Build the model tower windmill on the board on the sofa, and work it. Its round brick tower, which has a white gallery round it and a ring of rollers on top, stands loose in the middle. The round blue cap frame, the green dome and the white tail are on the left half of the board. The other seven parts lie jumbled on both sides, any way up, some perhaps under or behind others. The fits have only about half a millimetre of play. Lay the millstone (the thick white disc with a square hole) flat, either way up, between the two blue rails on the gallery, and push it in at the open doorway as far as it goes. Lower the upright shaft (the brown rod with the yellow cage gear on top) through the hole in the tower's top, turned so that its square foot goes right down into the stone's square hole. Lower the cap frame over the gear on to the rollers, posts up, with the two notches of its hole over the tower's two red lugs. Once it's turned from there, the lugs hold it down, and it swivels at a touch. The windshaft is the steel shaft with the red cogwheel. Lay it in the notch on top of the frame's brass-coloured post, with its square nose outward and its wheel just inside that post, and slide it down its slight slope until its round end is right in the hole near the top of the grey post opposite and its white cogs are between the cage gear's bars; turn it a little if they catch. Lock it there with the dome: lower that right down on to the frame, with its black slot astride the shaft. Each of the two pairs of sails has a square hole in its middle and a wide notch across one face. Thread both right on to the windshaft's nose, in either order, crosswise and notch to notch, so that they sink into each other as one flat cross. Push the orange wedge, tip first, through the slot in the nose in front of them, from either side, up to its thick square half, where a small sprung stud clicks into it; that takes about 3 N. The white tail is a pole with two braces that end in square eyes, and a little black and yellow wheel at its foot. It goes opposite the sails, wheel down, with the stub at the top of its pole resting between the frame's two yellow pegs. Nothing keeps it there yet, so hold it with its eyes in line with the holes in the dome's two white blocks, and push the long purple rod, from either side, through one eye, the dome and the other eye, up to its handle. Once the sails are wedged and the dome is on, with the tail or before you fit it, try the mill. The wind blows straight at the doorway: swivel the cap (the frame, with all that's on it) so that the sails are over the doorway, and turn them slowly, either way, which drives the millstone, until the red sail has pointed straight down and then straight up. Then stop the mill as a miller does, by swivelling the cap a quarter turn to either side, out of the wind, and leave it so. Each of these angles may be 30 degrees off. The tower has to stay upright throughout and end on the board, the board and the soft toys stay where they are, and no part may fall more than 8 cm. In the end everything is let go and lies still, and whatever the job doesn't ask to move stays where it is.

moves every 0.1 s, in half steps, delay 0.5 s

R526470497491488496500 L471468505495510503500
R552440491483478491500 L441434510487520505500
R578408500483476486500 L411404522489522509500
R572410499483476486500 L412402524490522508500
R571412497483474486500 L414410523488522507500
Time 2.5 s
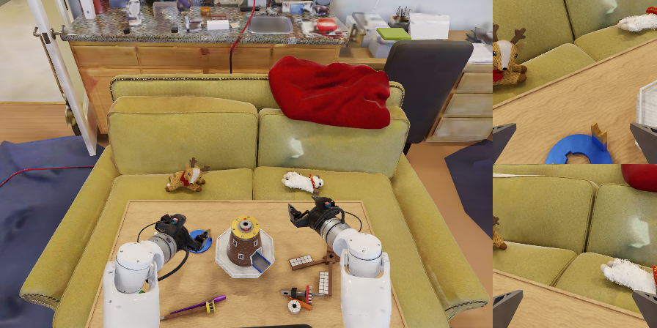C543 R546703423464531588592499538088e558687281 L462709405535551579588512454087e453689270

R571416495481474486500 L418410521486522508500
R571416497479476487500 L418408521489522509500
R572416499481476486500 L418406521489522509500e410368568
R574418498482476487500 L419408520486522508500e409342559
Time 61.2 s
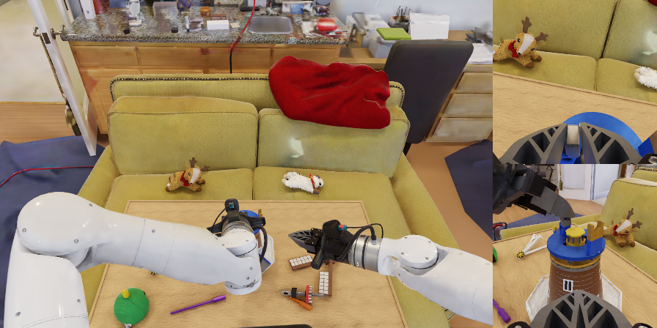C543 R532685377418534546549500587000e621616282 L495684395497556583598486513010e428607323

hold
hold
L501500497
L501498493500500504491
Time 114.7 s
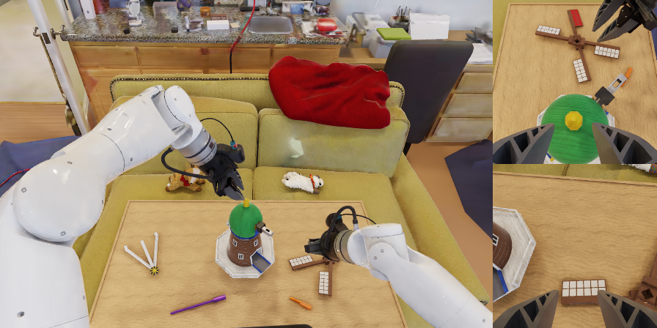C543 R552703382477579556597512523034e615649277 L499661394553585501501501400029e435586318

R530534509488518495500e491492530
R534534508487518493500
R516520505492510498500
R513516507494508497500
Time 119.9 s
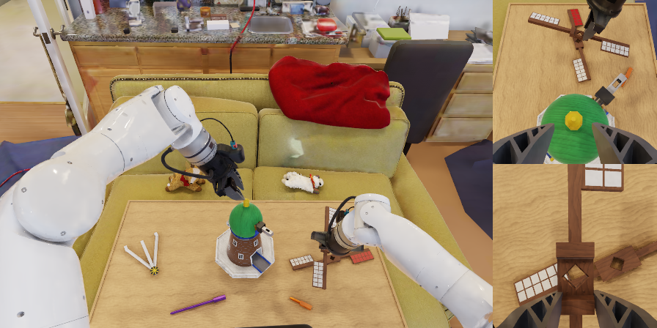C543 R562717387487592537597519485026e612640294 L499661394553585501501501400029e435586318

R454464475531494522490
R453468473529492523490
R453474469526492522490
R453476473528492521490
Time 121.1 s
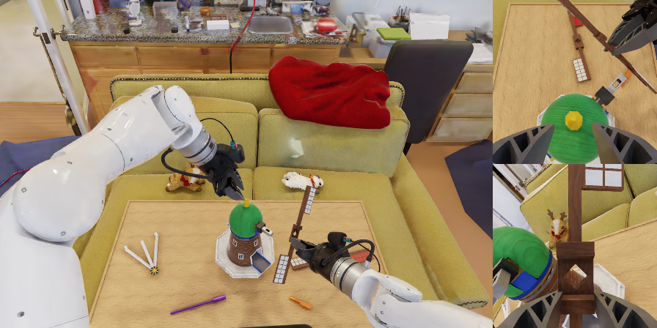C543 R532690377445533577575560527026e623626271 L499661394553585501501501400029e435586318

R487498493507498505490
R485492494509498509490
R484496493507498508490
R484498493506498506490
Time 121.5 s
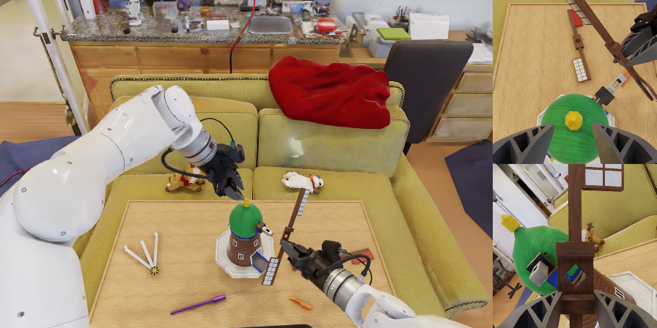C543 R526688374440518578568563537026e622631272 L499661394553585501501501400029e435586318

R485494494508498507490
R485496494508498507490
R488498495507500505490
R494500497
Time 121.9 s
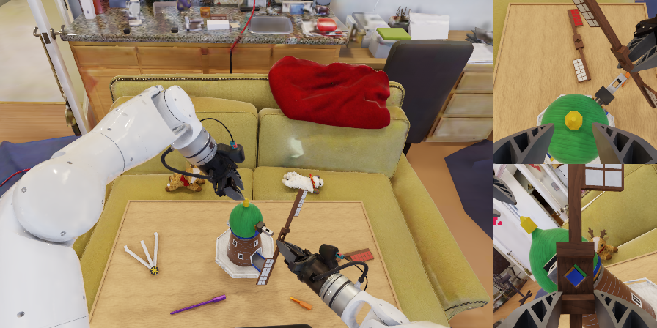C543 R523686373438510578564564542026e621635272 L499661394553585501501501400029e435586318

R496502497
hold
hold
hold
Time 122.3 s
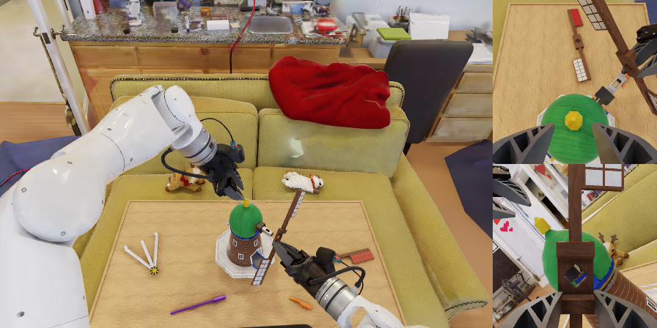C543 R521685372437503578561564547026e620638273 L499661394553585501501501400029e435586318

R496500505499498503490
R490502508
R489502513
R489498513
R494498510
R498496505
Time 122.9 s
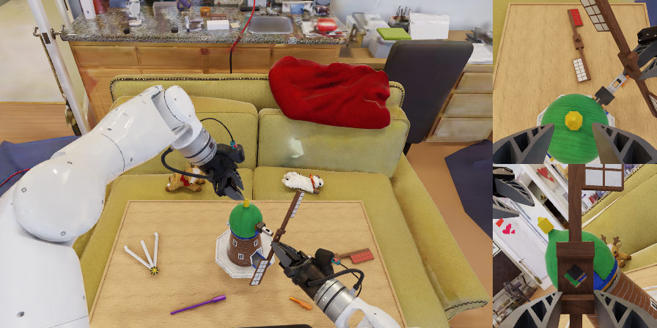C543 R520685372437502577560564548026e620639273 L499661394553585501501501400029e435586318

R499496503
R501496502
R501496502
R499496503
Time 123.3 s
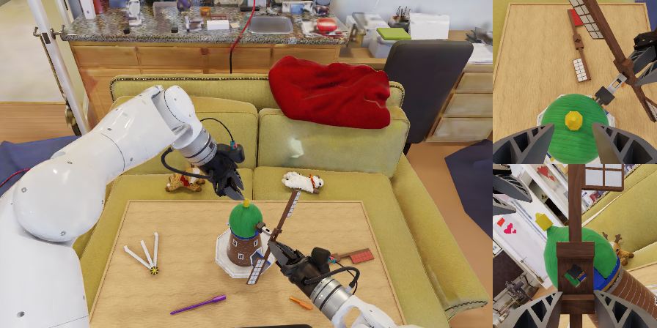C543 R518686373436502577559565547026e619641274 L499661394553585501501501400029e435586318

hold
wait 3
R498500501
R496500505
R494502506
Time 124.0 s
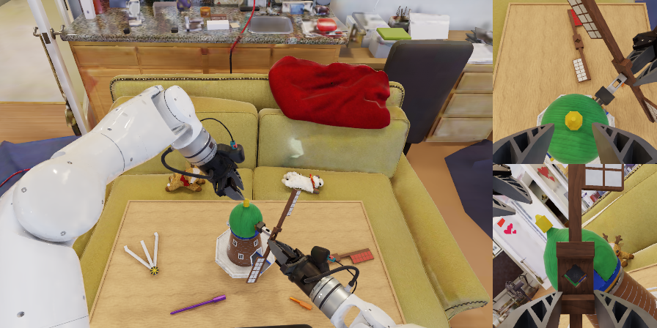C543 R518686374436501577559565548026e619642275 L499661394553585501501500400029e435586318

R497502506
R493502508
R491502509
R494502506
R495502507
R491502509
R493502508
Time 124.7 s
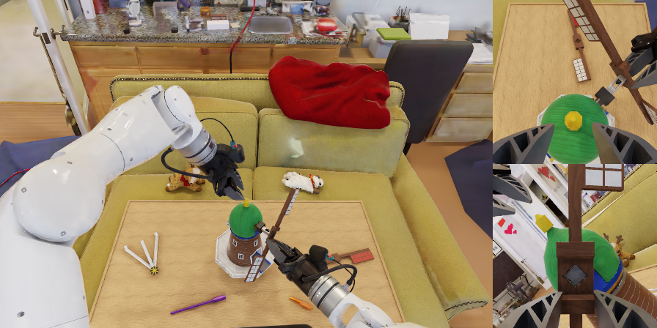C543 R517686375436501577559565548026e618643275 L499661394553585501501500400029e435586318

R493502508
R491502509
R495502507
R495502507
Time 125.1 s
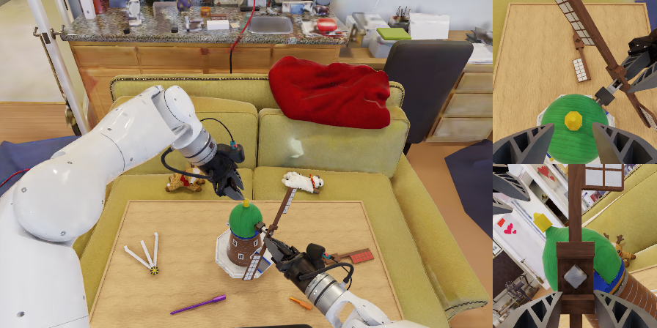C543 R515686376436501577559565548026e618645276 L499661394553585501501500400029e435586318

R491502509
R495502507
R496502505
R496502505
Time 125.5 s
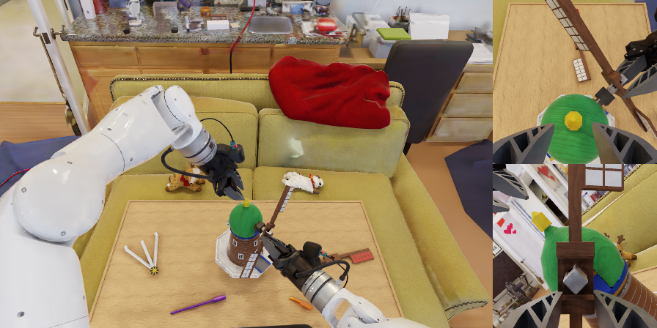C543 R513687378436501577559565548026e617646277 L499661394553585501501500400029e435586318

R497500504
hold
hold
hold
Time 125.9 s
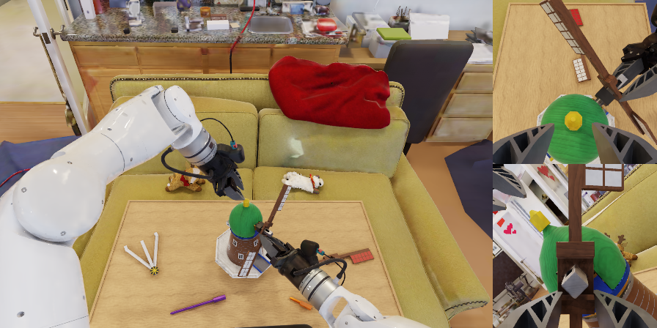C543 R512687379436501577559565548026e616648278 L499661394553585501501500400029e435586318

R501500502500498500514
R501500502500498500512
R501500502500500500510
hold
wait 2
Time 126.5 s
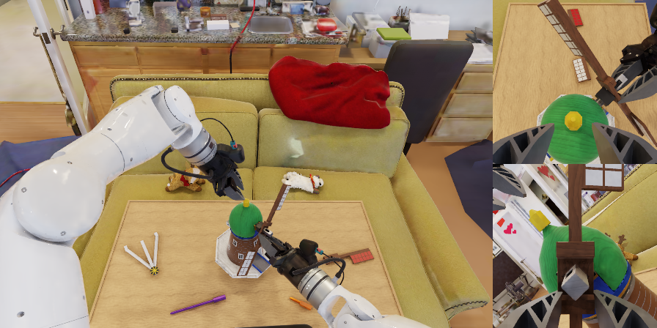C543 R512687379436501577559565548026e615648278 L499661394553585501501500400029e435586318

R512502484
R519502473
R523504471
R510504481
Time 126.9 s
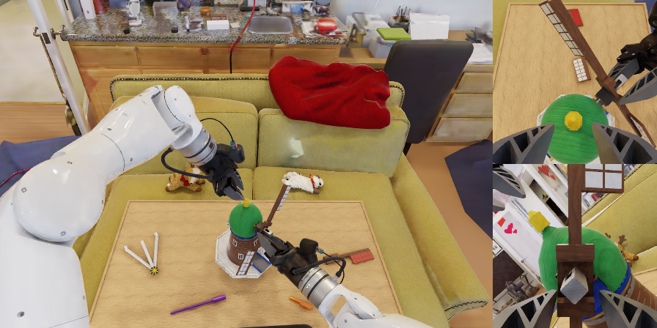C543 R512687380436501577559565548036e616648278 L499661394553585501501500400029e435586318

R509504483
R509502483
R512504484
R510504485
R508504486
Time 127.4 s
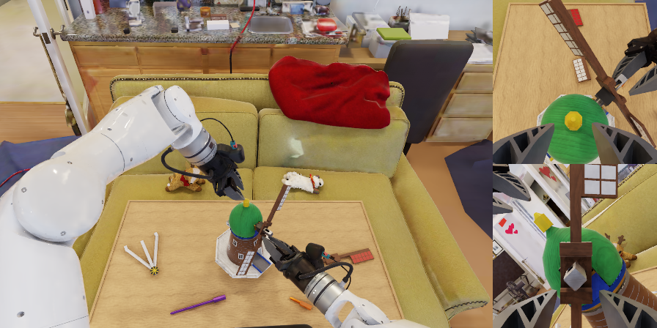C543 R515686376436501577559565548036e617645276 L499661394553585501501500400029e435586318

R508504486
R508502486
R504502491
R500504496
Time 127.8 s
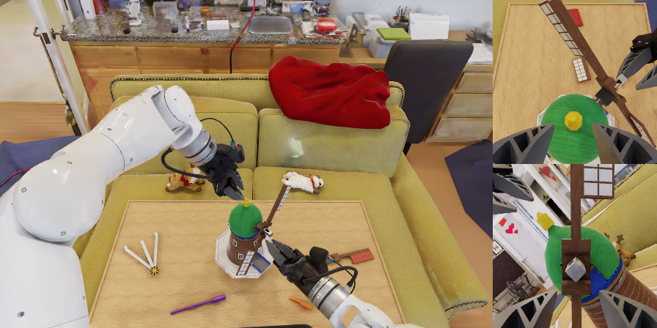C543 R517686373436501577559565548036e619642275 L499661394553585501501500400029e435586318

R499502498
R501502497
hold
hold
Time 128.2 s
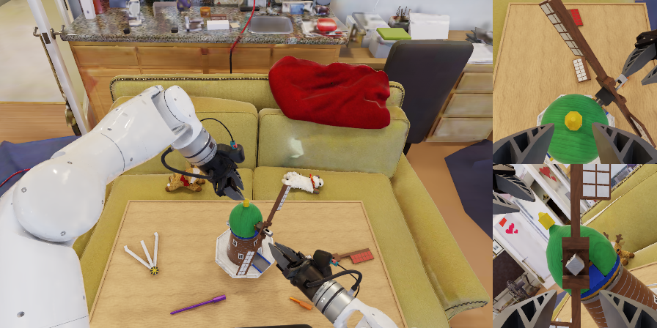C543 R519686371436501577559565548036e620640273 L499661394553585501501500400029e435586318

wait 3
R509510504500490488500
R519520510500482475500
R534520520502480467500
R532514521505478468500
R531514524503478469500
R531516524503478469500
R531512524506478469500
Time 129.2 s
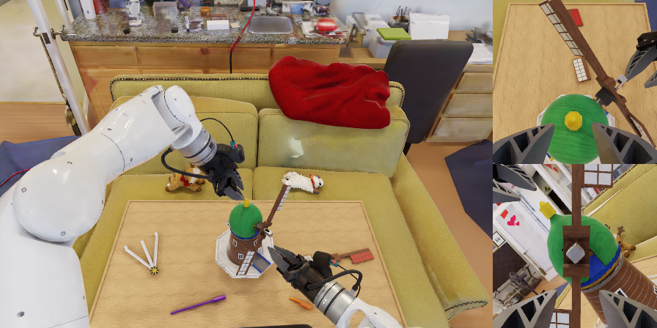C543 R519689370432506573559563551036e620639273 L499661394553585501501500400029e435586318

R533514523504480470500
R531514524503480469500
R528512526503478469500
R528510526504478470500
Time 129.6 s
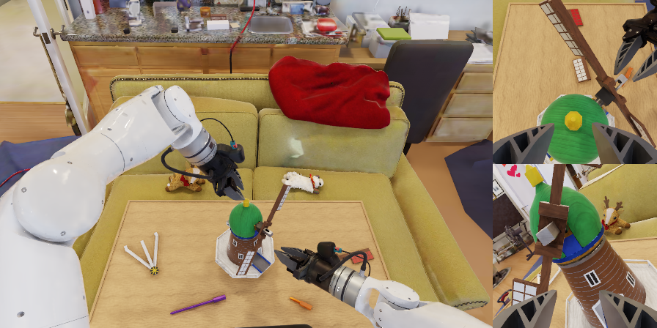C543 R524694372424523560563548561036e621633274 L499661394553585501501500400029e435586318

R528512526504478470500
R527514524504478470505
R526512527504480470505
R527512524501480470500
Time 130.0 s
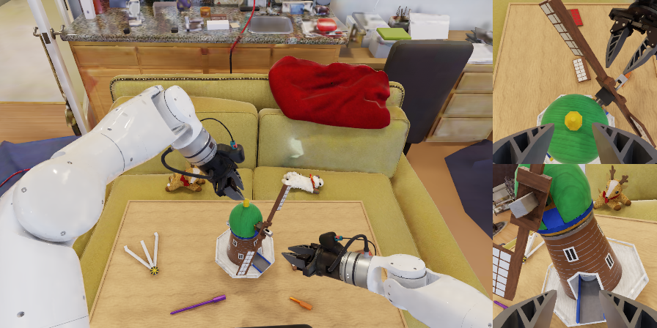C543 R530699374422538549561536570036e621632276 L499661394553585501501500400029e435586318

R525514520501478470500
R526516522502478471500
R526518522502478471500
R526518522501478470500
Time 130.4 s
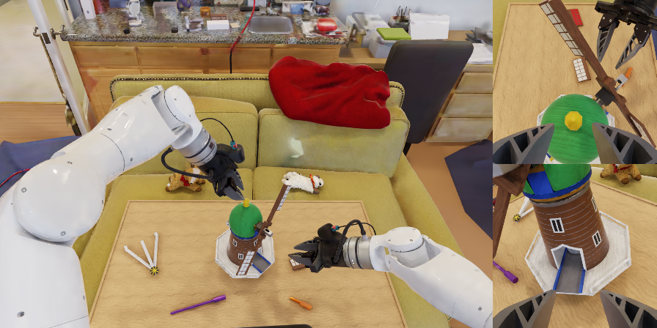C543 R536704377425557535554520582039e619635282 L499661394553585501501500400029e435586318

R525516520501478470500
R525516520501478470500e472504545
R527518519501478470500e471504543
R522516520502478471500
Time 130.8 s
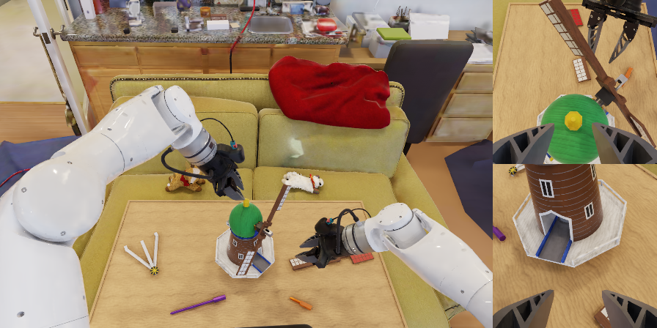C543 R542709380435572523543509590041e616636290 L499661394553585501501500400029e435586318

R525516520503476469500
R524518519500476468500
R524518519501478470500
R524518519501478470505
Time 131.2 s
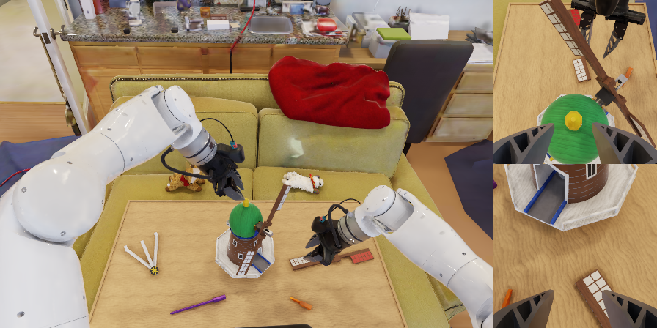C543 R547713382448584515530502595041e611636298 L499661394553585501501500400029e435586318

R528520517501478470505
R526520518501476470500
R528520517500476468500
R522518515500480470500
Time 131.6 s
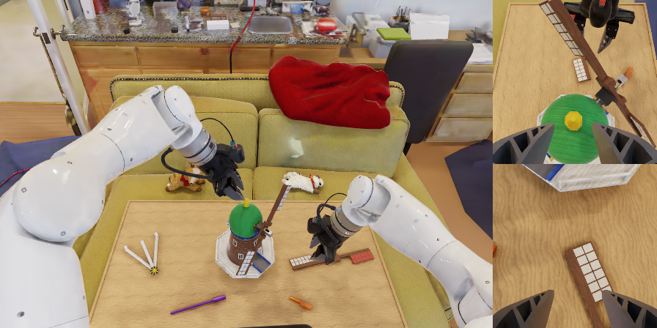C543 R553718385469595507511496599041e605635308 L499661394553585501501500400029e435586318

R519514514501482477500
R517512511501486481500e478482522
R509506509500492488500e485480515
R508502510501494490500
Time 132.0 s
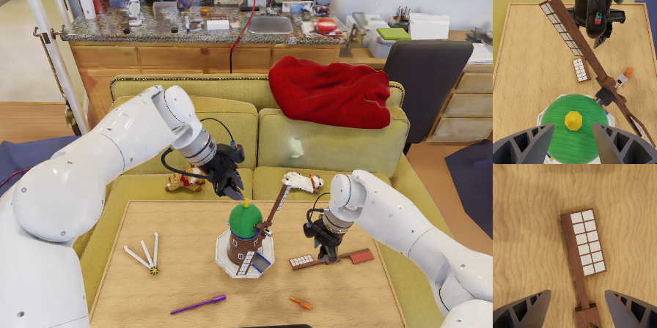C543 R560722388489599504494495600045e598633314 L499661394553585501501500400029e435586318

R510502510503492489500
R511506508502490487500
R509508509499490487500
R508508510499490487500
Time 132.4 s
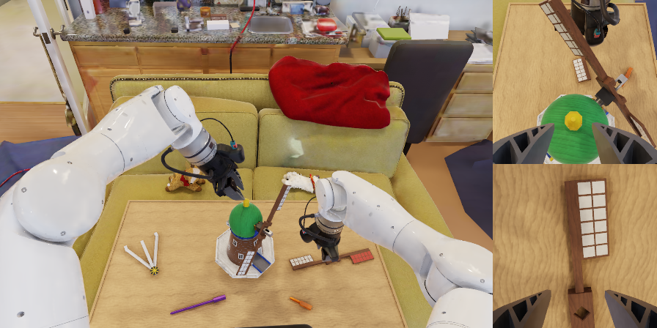C543 R563726389503600503482497598045e594632319 L499661394553585501501500400029e435586318

R506502506501494493500e488484511
R502498503e496484505
R504494507
R500498504
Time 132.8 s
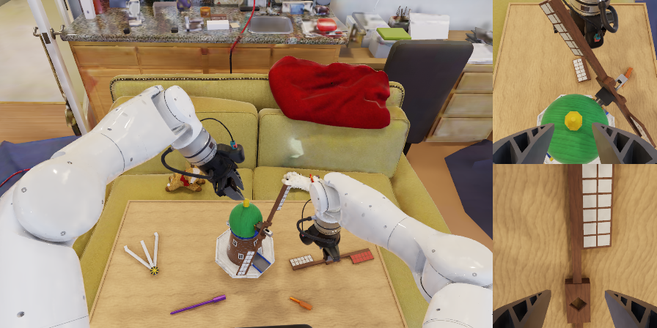C543 R565727391512599504476499597045e591630321 L499661394553585501501500400029e435586318

R500498504
R498498505
R499498503
hold
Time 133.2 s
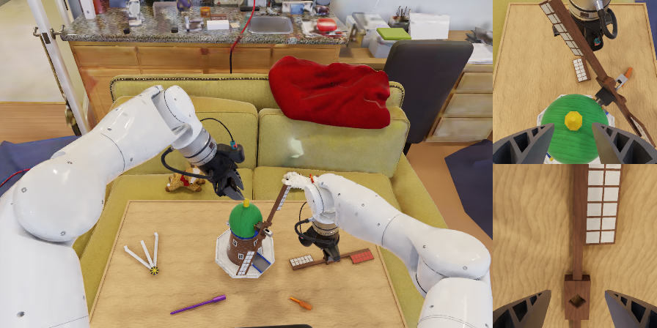C543 R566728391516599504473500596045e589629322 L499661394553585501501500400029e435586318

hold
hold
hold
R504518503
R506534503500502500500
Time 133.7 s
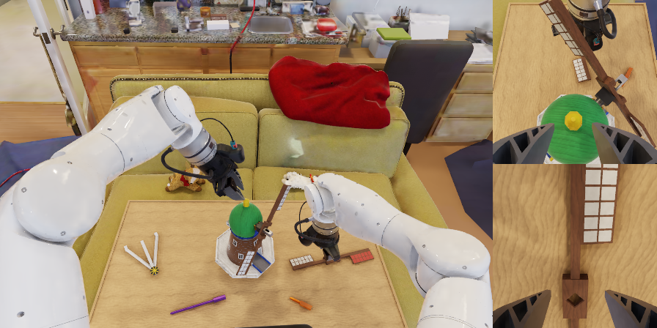C543 R566728391516599505472500596045e589629322 L499661394553585501501500400029e435586318

R508540498
R504532495
R501520497
R499518498
R499518498
R501518497
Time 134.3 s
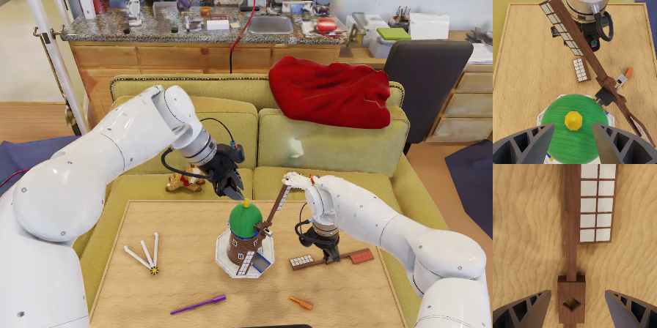C543 R567731392516599505473499596045e588630323 L499661394553585501501500400029e435586318

R501518497
R501518497
R501516497e490498506
R499510498499500498460e491496505
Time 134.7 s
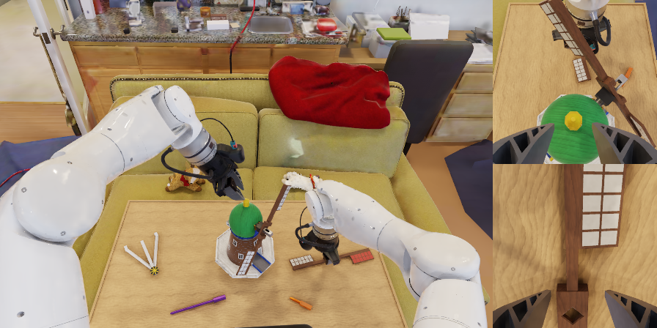C543 R568735392516599505473499596045e587632323 L499661394553585501501500400029e435586318

R500502500499500498460
R497500499500500500468
R497500499500500500475
R497500499500500500475
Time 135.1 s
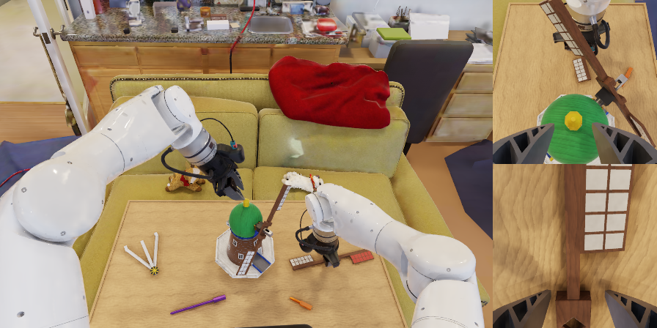C543 R568738392516599505473500596045e586634323 L499661394553585501501500400029e435586318

R499500498500500500475
hold
hold
hold
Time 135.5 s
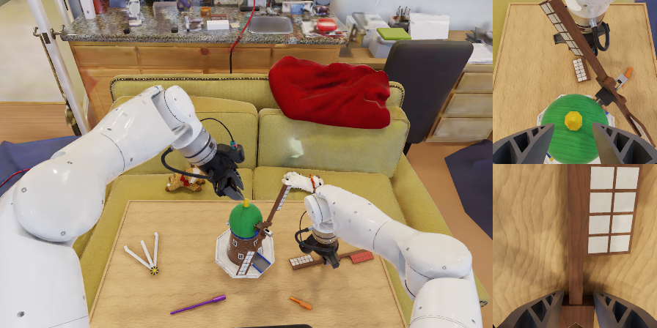C543 R569739392517598505473500596026e585633323 L499661394553585501501500400029e435586318

hold
R496454497503500505490
R491406496508502510490
R483406498518504520490
R472432490524502528490
R476452477523502529490
R471450477524502530490
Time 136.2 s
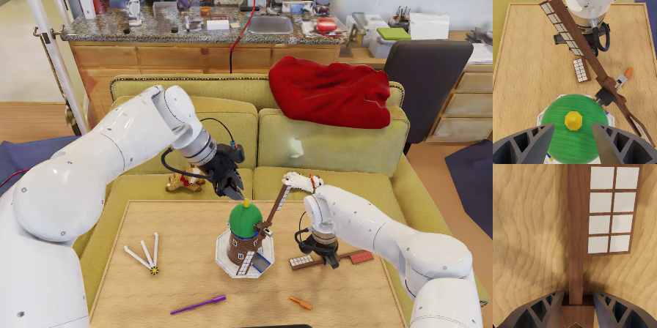C543 R568738391516599505473500596026e587632322 L499661394553585501501500400029e435586318

R471450477524504530490
R473452476524504530490
R473454476524504530490
R476454477521504530490
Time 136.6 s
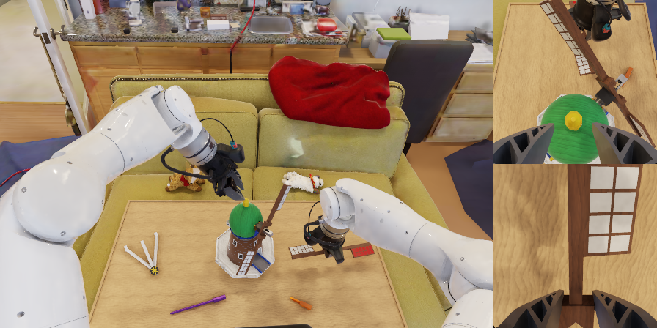C543 R565723390503598517477484596026e601626313 L499661394553585501501500400029e435586318

R466454476521502530490
R455452477524504530490
R450456473524504530490
R449456471523502529490
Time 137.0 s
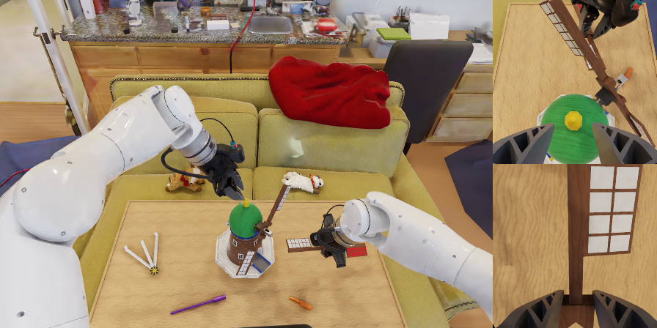C543 R560712387482592535486463592026e614625297 L499661394553585501501500400029e435586318

R445456471523504529490
R438458470523504529490
R429462466521502530490
R427464467519502530490
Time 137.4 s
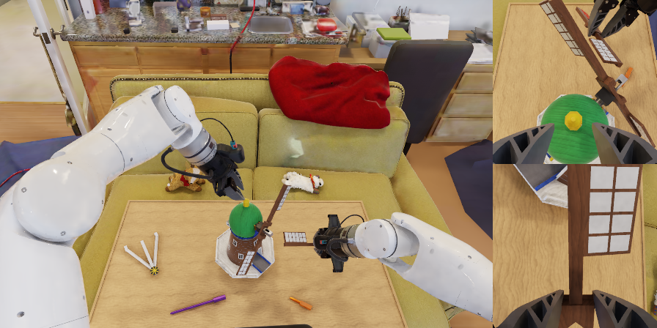C543 R552702383465579551498445584026e621623283 L499661394553585501501500400029e435586318

R427462467521502530490
R427462467521504530490
R424464467521502530490
R422464466519502530490
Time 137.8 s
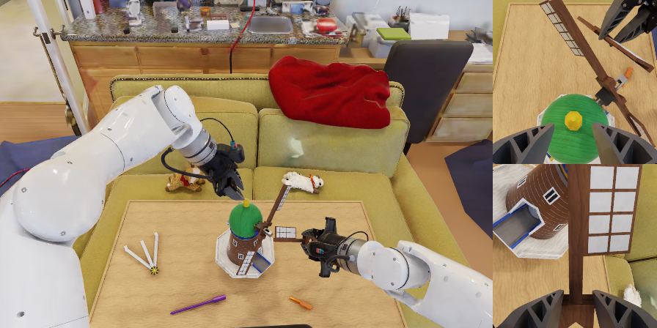C543 R542693380454562564511433573026e623621273 L499661394553585501501500400029e435586318

R452484476510500517490
R478502485
R499504498
hold
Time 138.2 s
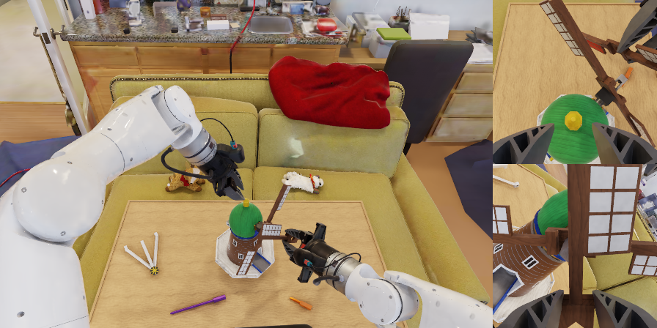C543 R527681375444535575531425558026e623622272 L499661394553585501501500400029e435586318

hold
hold
hold
hold
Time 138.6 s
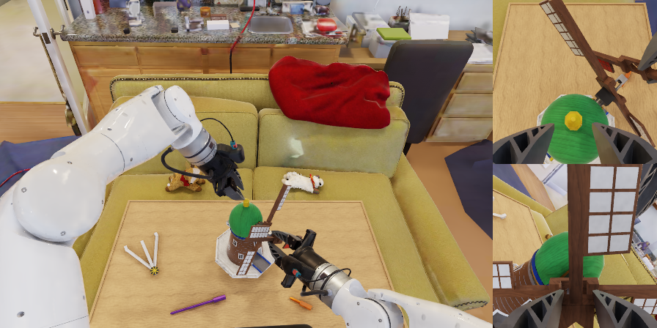C543 R519678371441524577539425553026e623625275 L499661394553585501501500400029e435586318

hold
R494502506
R491502509501502502490
R491502512
R490504510
R491504512
R492502511500502500490
R496498509
R497496504
R501496502
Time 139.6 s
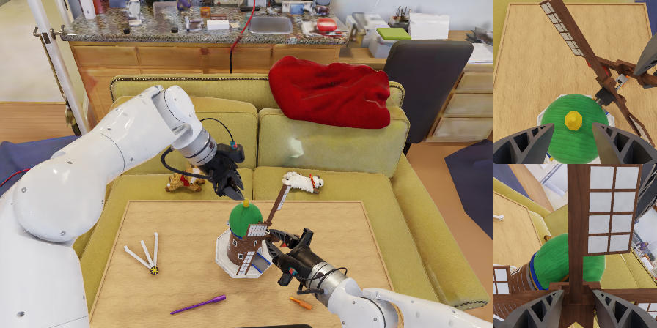C543 R517679373441524578540425553026e622626278 L499661394553585501501500400029e435586318

R502496503
R502498503
hold
hold
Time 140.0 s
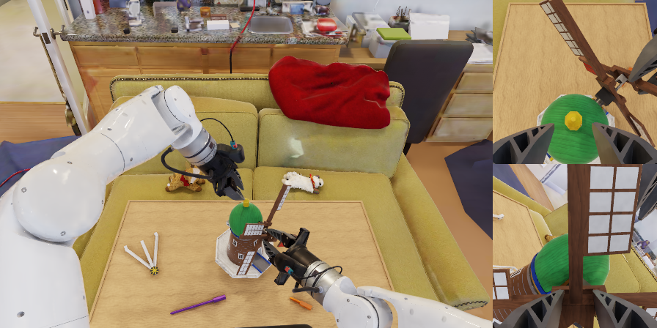C543 R515680374442524578540425553026e621628280 L499661394553585501501500400029e435586318

hold
R500498500
R500498500
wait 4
R497500504
R496500505
R494500506
R494502506
R491502509
R490502510
R492502507
R492502507
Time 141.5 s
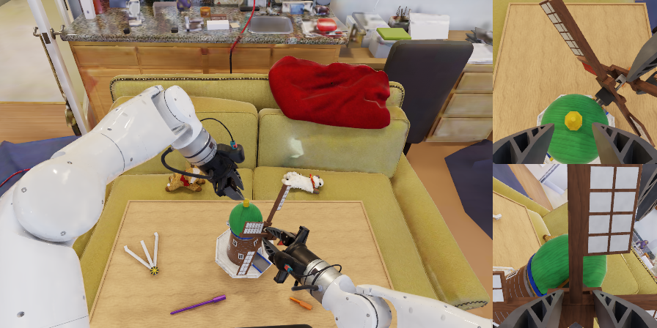C543 R515679375442524578540425552026e621628281 L499661394553585501501500400029e435586318

R491502509
R492502507
R492502507
R490502510
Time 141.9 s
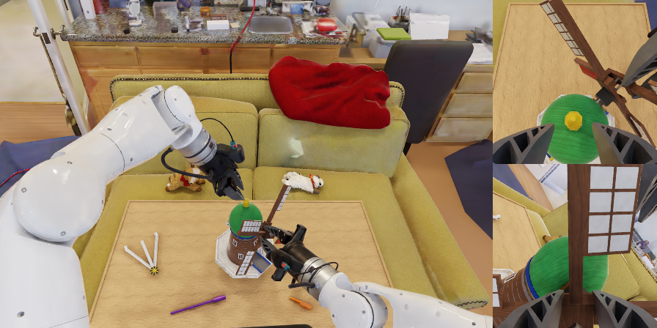C543 R514679377442524578540425553026e620629283 L499661394553585501501500400029e435586318

R493502508
R494500506
R492502507
R494500506
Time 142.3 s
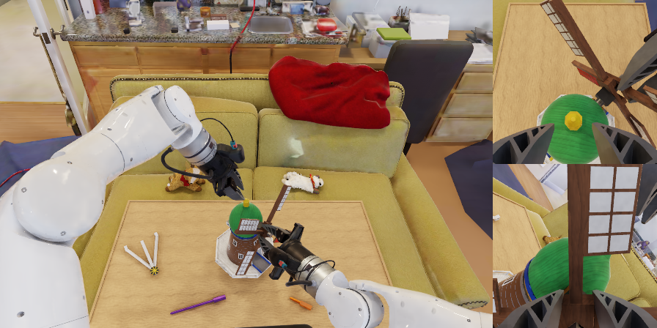C543 R513680378442524578540425553026e619630284 L499661394553585501501500400029e435586318

hold
R500500500
hold
hold
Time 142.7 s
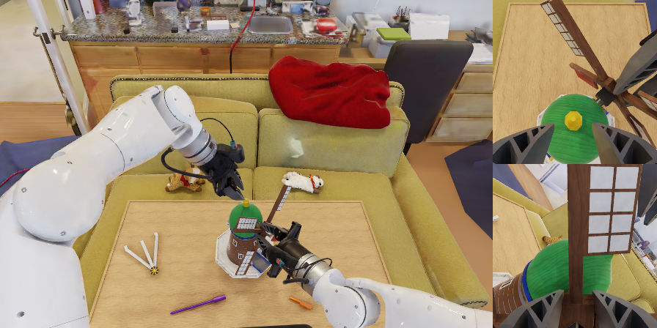C543 R511680379442524578540425553026e619631286 L499661394553585501501500400029e435586318

hold
R503502501
R504504500
R504504500500500500514
R503504501500500500512
R502502499500500500510
hold
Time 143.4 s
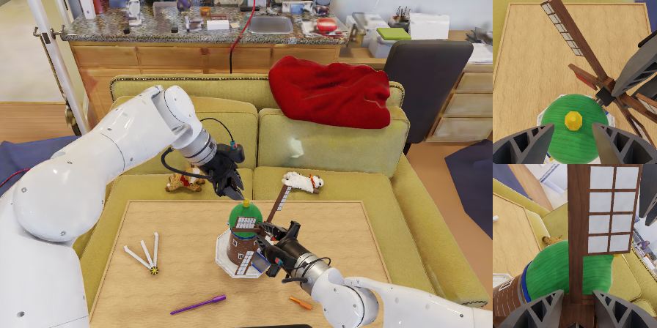C543 R511680380442524578540425553026e618631287 L499661394553585501501500400029e435586318

hold
hold
R510498485
R518494474
